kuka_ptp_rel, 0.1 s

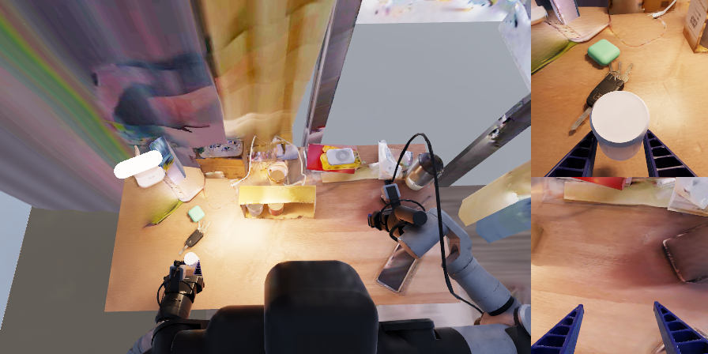R joints -9 -70 8 -127 -54 70 -59, 375 -319 178, 49 9 -87, 18 -98 0, 66. L joints 34 62 -31 -126 -66 33 -17, 249 299 90, 85 -10 -52, -12 -99 -1, 42. Camera 67 40 1239, 39 1 -92, -2 -100 -2

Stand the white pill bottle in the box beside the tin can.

R: GRIP(65.2)
L: PTP_REL {A1 -4.47, A2 -1.37, A3 -3.55, A4 -2.44, A5 6.29, A6 3.43, A7 7.36}
L: GRIP(0.0)
